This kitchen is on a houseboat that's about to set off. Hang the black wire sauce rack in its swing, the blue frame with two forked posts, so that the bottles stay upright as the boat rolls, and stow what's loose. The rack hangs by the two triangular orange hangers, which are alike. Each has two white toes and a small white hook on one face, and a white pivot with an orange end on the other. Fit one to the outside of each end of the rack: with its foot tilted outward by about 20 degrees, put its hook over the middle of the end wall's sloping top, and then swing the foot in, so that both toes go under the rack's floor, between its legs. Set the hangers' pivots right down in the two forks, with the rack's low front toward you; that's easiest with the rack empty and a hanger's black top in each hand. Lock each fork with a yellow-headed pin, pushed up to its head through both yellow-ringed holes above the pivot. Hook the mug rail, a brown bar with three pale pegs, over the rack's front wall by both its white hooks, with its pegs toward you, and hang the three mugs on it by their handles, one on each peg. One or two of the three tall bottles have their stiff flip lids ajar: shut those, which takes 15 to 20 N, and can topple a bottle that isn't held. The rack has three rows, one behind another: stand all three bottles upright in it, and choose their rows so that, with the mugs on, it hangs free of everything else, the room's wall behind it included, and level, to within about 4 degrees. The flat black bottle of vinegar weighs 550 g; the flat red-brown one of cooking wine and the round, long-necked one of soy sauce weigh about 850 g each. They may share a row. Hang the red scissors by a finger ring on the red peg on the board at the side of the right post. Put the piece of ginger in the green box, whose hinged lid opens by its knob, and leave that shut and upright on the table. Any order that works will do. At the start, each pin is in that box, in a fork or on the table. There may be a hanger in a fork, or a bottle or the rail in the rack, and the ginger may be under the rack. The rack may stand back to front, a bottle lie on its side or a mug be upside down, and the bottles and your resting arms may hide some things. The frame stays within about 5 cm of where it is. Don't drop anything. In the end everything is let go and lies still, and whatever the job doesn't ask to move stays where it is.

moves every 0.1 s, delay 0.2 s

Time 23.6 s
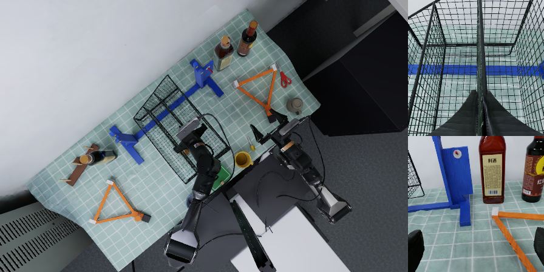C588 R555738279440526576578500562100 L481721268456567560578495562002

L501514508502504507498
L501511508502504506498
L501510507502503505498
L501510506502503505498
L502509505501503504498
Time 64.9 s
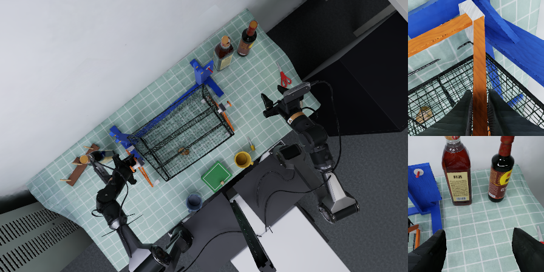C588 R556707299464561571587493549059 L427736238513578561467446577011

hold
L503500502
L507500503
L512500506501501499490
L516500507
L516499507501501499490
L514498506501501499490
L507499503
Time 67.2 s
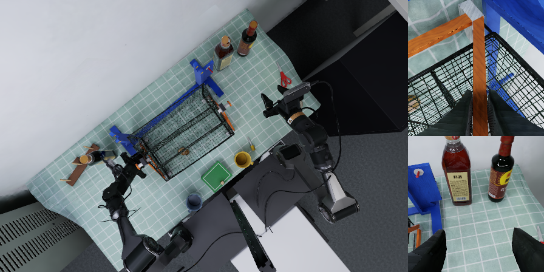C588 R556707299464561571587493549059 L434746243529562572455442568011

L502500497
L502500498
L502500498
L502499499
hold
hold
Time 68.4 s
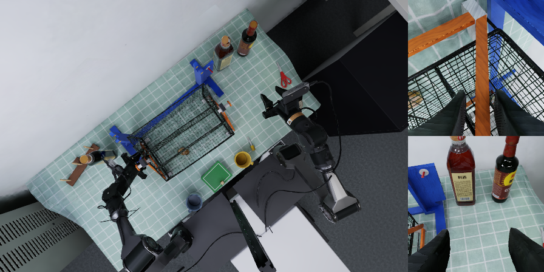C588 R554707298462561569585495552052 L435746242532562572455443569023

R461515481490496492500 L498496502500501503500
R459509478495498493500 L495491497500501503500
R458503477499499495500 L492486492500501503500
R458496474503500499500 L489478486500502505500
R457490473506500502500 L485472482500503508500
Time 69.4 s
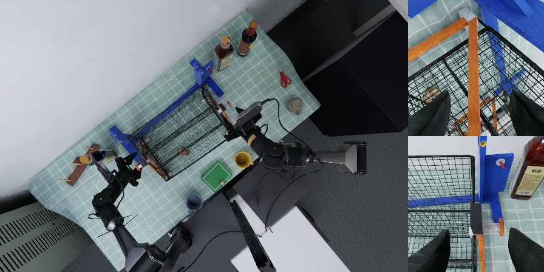C588 R519707278455566560578495563052 L430733236525574562478442579051

R503502502501502498500 L472428507499505547500
R503503502501502498500 L479428505501503544500
R503503503501502498500 L488431502502504542500
R502503502 L511452495500510540500
R501503502 L529470489496516539500
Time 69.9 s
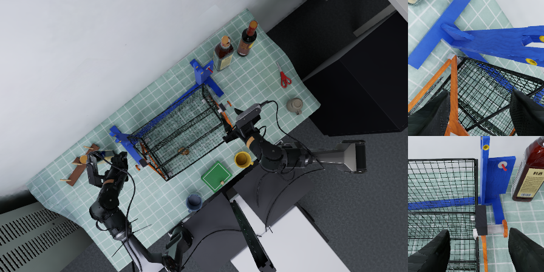C588 R520707278456566561578495562052 L427710237487583555521448583051

R501502501 L539485484494522539500
L541492481494525538500
L537490482498526538500
L535486485501527537500
L525484492504522529500
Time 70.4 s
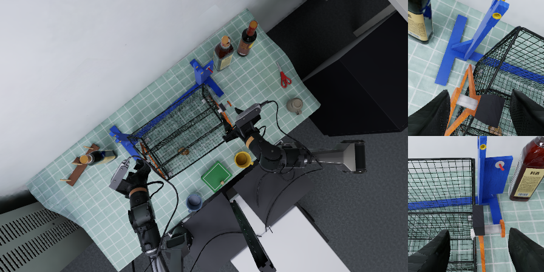C588 R520707278457566562579494561052 L442706230466578552561476575051

L518484497506518522500
L510486502506511512500
L506488505506506507500
L504488506505504503500
L503489506505503502500
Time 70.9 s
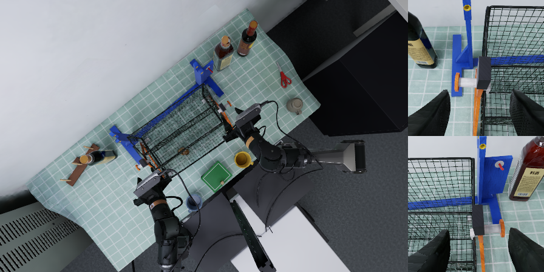C588 R520707278457566562579494561052 L451706224457567561582500558051

L503489506505503502500
L503490506505503501500
L502491505504503501500
L501494503503502501500
L500496502
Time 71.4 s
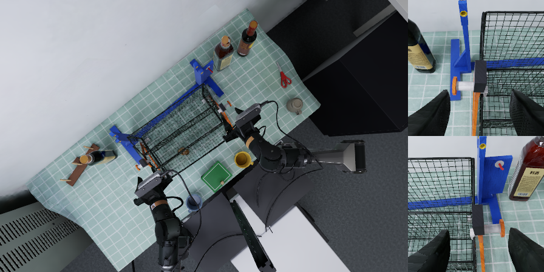C588 R520708278457566562579493561052 L451704225457565563583500556051

L500498501
hold
hold
R498505503 L496505503
R496510506 L493510507
R491517511 L489519513
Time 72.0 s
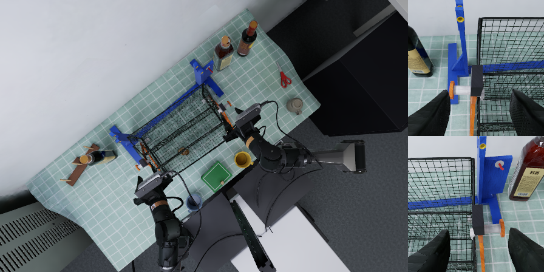C588 R520708278457566562579493561052 L452703225458563565583499555051

R486520515 L485528518
R484520517 L485530520
R483519518 L486527519
R486513514 L490519512
R489508509 L494513507
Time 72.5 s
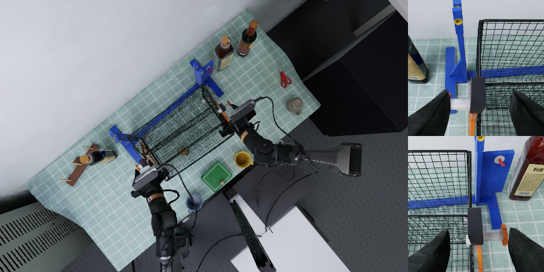C588 R517716283459567562579492561052 L447709231458562566584498555051

R493502504 L497509502
R495499502 L497508501
R497499500500499501460 L497508500498498499460
R497499500500499501460 L497508500498498499460
R497498500500499501462 L498507500499499499463
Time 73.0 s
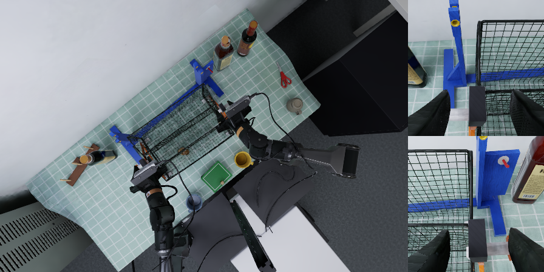C588 R515719287458567562579493561045 L446711234458562567584499554044

R497498500500499501481 L499504499499499500482
R498498500500500501486 L500504499499499500486
R498499500500500502486 L500504499499500500486
R499499500500500502486 L500503499499500500486
R498499500 L500503499
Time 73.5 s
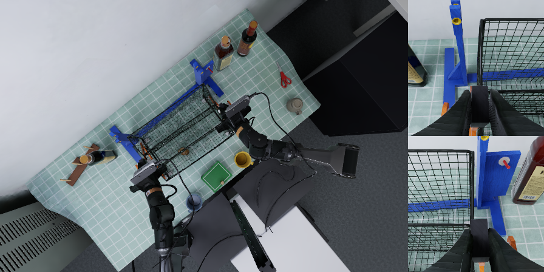C588 R514719287458566562578492562014 L445712234457562566583499555014

R499499499 L500503499
L500503499
R499500499 L500503499
R499500499 L500503499
R499499498 L500503499
L500503499
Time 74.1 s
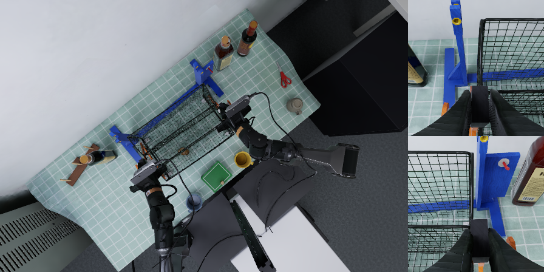C588 R514719287458566563578491562014 L445712234457562566583499555014

L500503499
L500503499
L500503499
L500503499
L500503499
L500503499
L500503499
L500503499
L500503499
L500503499
L500503499
R500498500 L500500499
R500495501 L499497499
R500491501 L499493499
R501488501 L498489498
R502484501 L498483498
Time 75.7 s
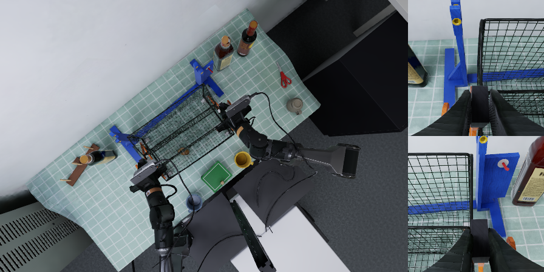C588 R514718287457565562579493561014 L445712234457562566584499555014

R503478503503498497490 L498477498
R504470505504499498490 L499469499
R505464506505499498490 L500463499503499500490
R505460506505499498490 L501458500504500500490
R505457506506499498490 L501453502506500501490
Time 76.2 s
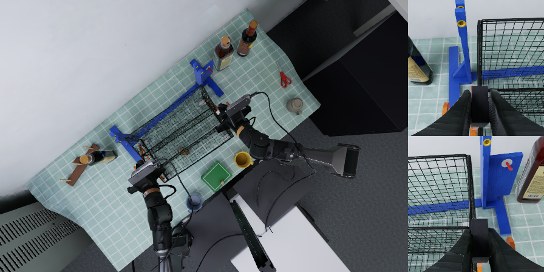C588 R513714285457568559579497561014 L444709233457566562583501556014

R504461506506498498490 L502457503506501501490
R504467506505498499490 L502462502505501501490
R503477505505498498490 L502471502505501501490
R503482505505498499490 L501476502505501501490
R502485505505498499490 L501479503505502501490
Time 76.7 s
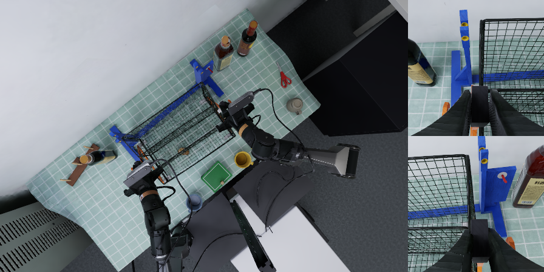C588 R514705286457568559579496561014 L444701233457566562583500556014

R502485506506498499490 L501478503505502502490
R502485506506498499490 L501478502506501502490
R502484506506498499490 L501478502506501502490
R502486505505498499490 L501481502505501501490
R502491504504499499490 L501485501504501501490
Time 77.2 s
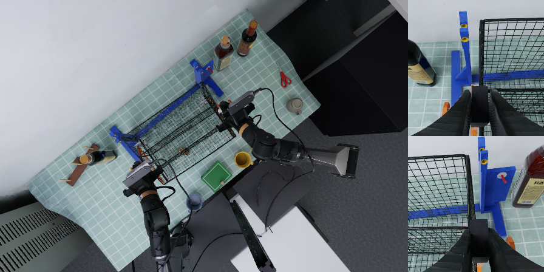C588 R514704286457568559579496561014 L444700233457566562583500556014

R502495503503499499490 L501489500503501501490
R502498502 L502493500
L501495500
L501496500
R501502501 L500497500
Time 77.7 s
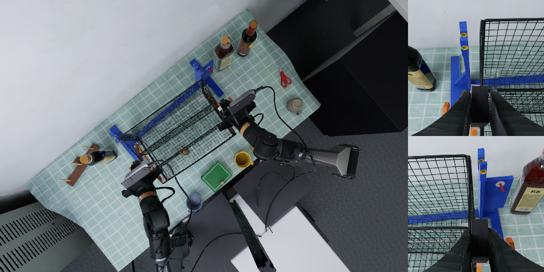C588 R514701287456566561578495562014 L444697233457564564583500556014

R501502500 L500497500
R501502500 L500498500
R501502500
R501502500
R501502500
R501502500
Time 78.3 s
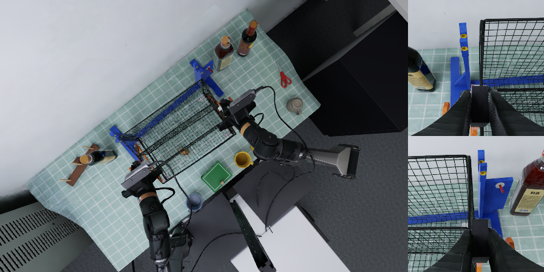C588 R514701287456566561578494562014 L444696233457563565583500555014

R501502500
R501502500
R501502500
R501502500
R501502500
hold
R496500506 L498497504501499500490
R491497513500498499490 L496495507501498500490
R484493525500496499490 L493491512501495501490
R477491532500494499490 L489491515500493501490
R472492535500494500490 L484492519499492501490
R470493536499494500490 L480493521499493502490
R468496536499496501490 L473495527499496502490
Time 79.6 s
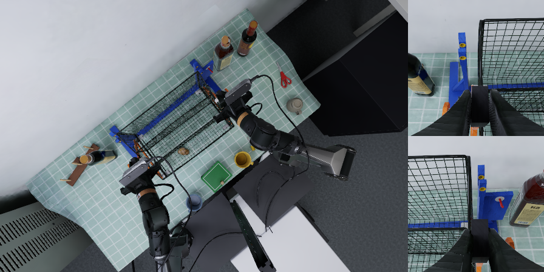C588 R509698297454565560575492566014 L443693238455562564581498559014

R466497536 L468497531499497501490
R465499536 L464498535
R466498537 L464498537
R469498533 L467499533
R472497530 L470500530
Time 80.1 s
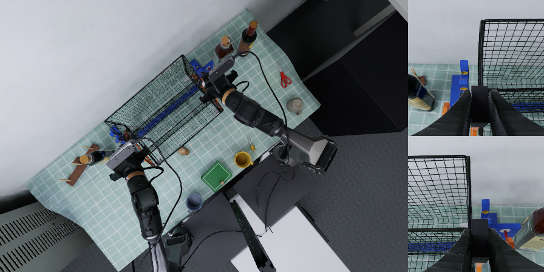C588 R496697312453566558573493568014 L432691251452563561578499562014

R480499521 L477502521
R486500514 L483504515500500502490
R492500507 L489504508
R494499504 L491503505
R496503502 L493506503
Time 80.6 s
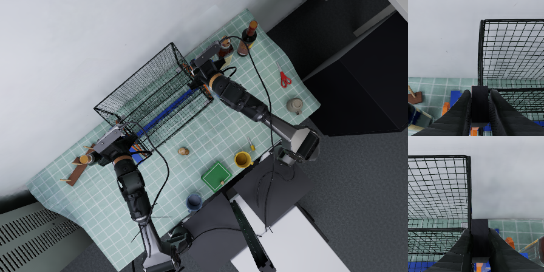C588 R489698320452566558573492568014 L425692259452563562578499562014

R497507501 L493510502
R496513501 L493516502
R496516500 L493519501
R496516500501500503490 L493519501
R496514500501500503490 L493518500
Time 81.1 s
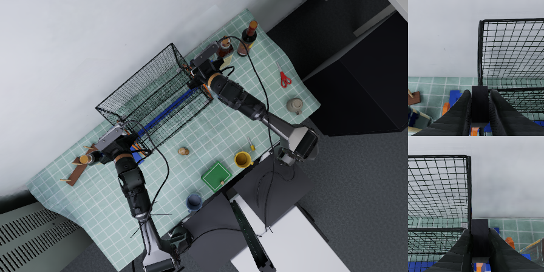C588 R489703321453567557573492568014 L425696260453563561579500561014

R496512500 L494518499500499500490
R496513499499499501490 L495519497499498498490
R497514499497499500490 L495522497496498497490
R496514500496499499490 L495523497495498496490
R496516501496499498490 L495525497494498495490
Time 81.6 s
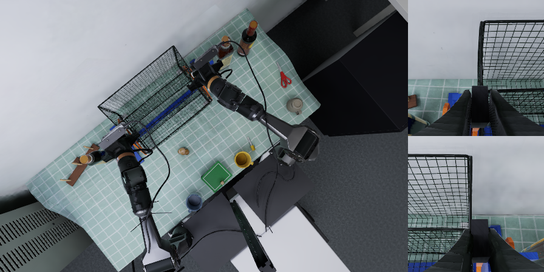C588 R489709321453567558573492568014 L424702261452561563580500560014

R496518501495500498490 L495526497494498495490
R496515501495500499490 L495524497494498495490
R497512501496500499490 L496521497495498496490
R497511501496501500490 L497517497495498497490
R497511501496501500490 L497515497495498498490
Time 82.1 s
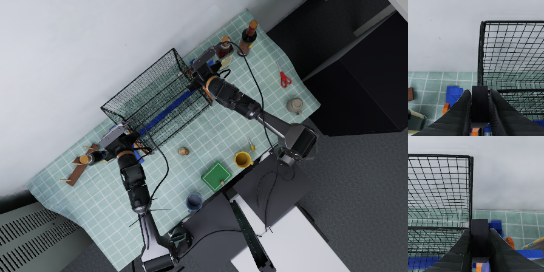C588 R488713321455570556572492569014 L423706262454565561579499561014

R497511500496501500490 L497515496495498498490
R497511500496501500490 L497515496495499498490
R498511501496501500490 L497515496496499498490
R498511501496501500490 L497515496496498498490
R498510500496501500490 L497515496496498498490
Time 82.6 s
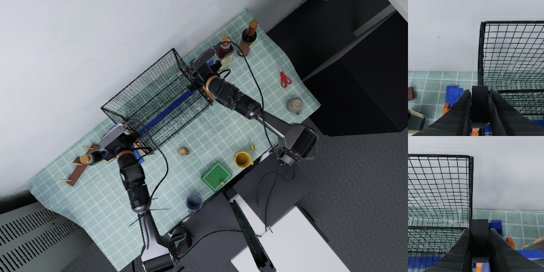C588 R488713321455570555571491569014 L423706262454565561579499561014

R498510500496502500490 L497514496496498498490
R498509500497501500490 L497513496496499498490
R498509500 L498513496496499498490
R498509500 L498512497496499498490
R498509500 L498512497496499498490
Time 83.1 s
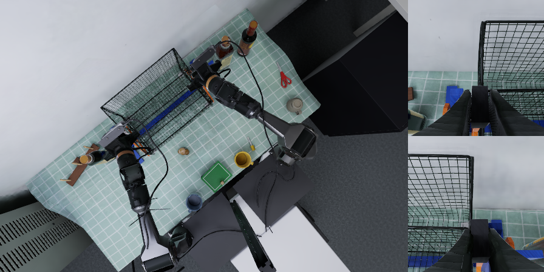C588 R488713321455570555571492570014 L423707262454565561579499561014

R498509500 L498511497497499499490
R498509500 L498511497497499499490
R498509500 L498511497497499499490
R498509500497501500527 L499511497496499499526
R498510500497501500527 L499511497496498498526
R498506500497501500521 L499508497497499499520
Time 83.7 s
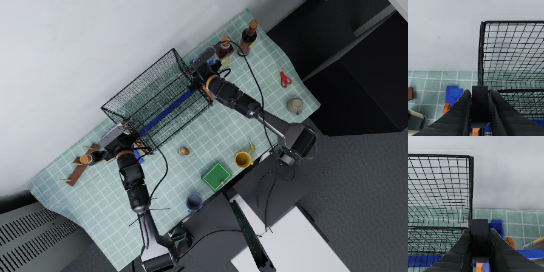C588 R488714322455570555571492570016 L423707262455566560579499561016

R500497498 L504491501
R501496499 L504490501
R501495499 L504490501
R502495498 L505489500
R502494497 L506487501
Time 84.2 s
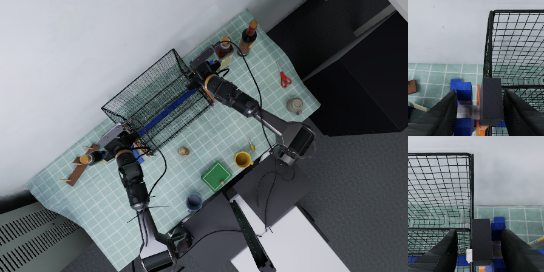C588 R487715322455572553572494569039 L421711260454569556578500563038

R507487492 L511478497503502501500
R512480486 L516469493503502501500
R519469478 L522459485504502501500
R524460471 L525450479505502502500
R537460474501500501521 L506448477509499506527
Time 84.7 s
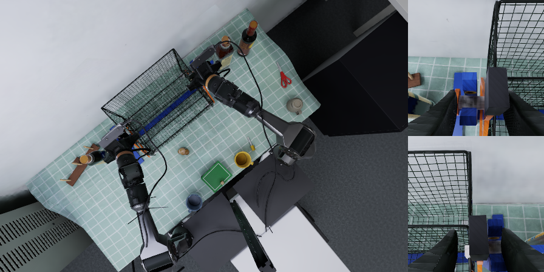C588 R489714321457573553573494568039 L423710258455572553577502564039

R547464478502501501521 L487452478511496510526
R562474483502502502511 L461461477514493516514
R573480489503504502500 L441467476517492520500
R579487487504505503500 L434469471519494524500
R578490484505505504500 L436468467519498526500
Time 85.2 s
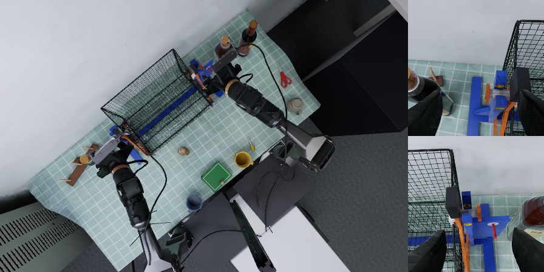C588 R510702314458572555576495564059 L414700246442562553570505571064

R576496478507505505500 L451476462517505525500
R573500473508506505500 L465484458515510524500
R568507469509506505500 L489497462512515517500
R542503477507504503500 L506497478509515510500
R539507476508504503500 L520507480507519505500
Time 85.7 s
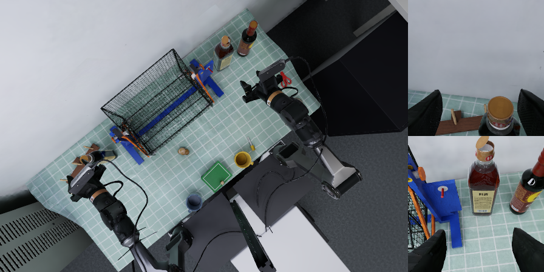C588 R540703308462568562583495556059 L391702227428537558566511574064

R531506479508503503500 L534518479505522498500
R529508480507503502500 L546530475504524493500
R514502487506501502500 L547524484504520491500
R505497492505499502500 L541514492504516493500
R500494496504499501500 L527499500504511498500
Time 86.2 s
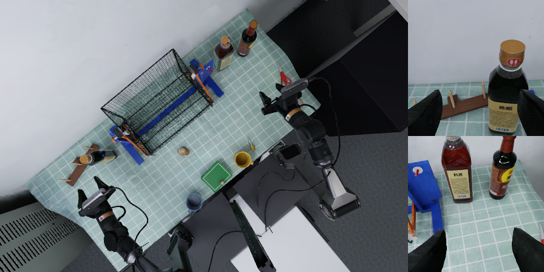C588 R556708301465564569587494549059 L397716213443536574580506559064

R499493497504498501500 L516490504504507501500
R499493497503499501500 L509485507504505503500
R499494497503499501500 L507484507504504503500
R499495497 L507484507503503503500
R499497498 L507485507503503503500
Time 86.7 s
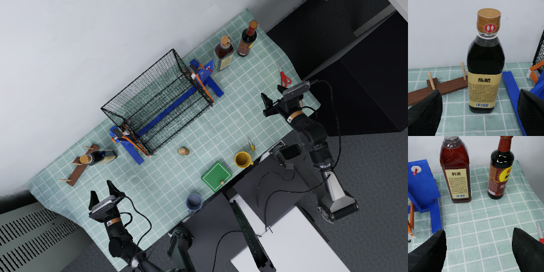C588 R557708300465562570587494549059 L404721210452539579585499552064

L506487506503503503500
L504490505502502502500
L502493504
L500495502
L499498501
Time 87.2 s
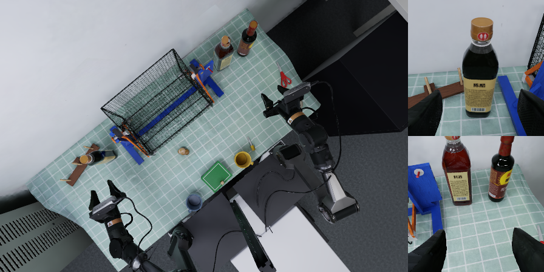C588 R556707299464561571587494549059 L405718211453536581586499550064

hold
hold
hold
hold
hold
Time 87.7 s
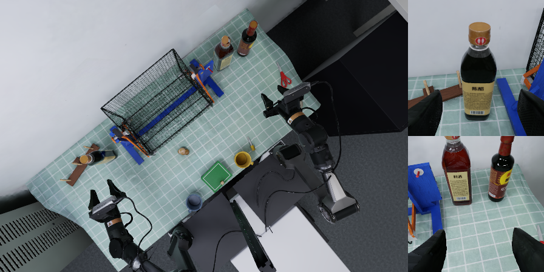C588 R556707299464561571587494549059 L406717211453535581587500550064

L492496511502501502495
L485493523504502504495
L474493541507502505500
L467495553509501506500
L468501550507500504500
L473506542504499503500
L480510531
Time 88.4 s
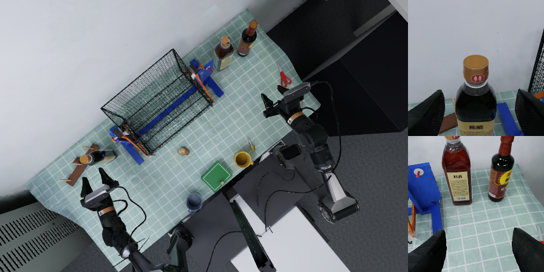C588 R556707299464561571587494549059 L398714225454525585588501547060

L484511524
L488510516
L491509512
L495507507
L498506503
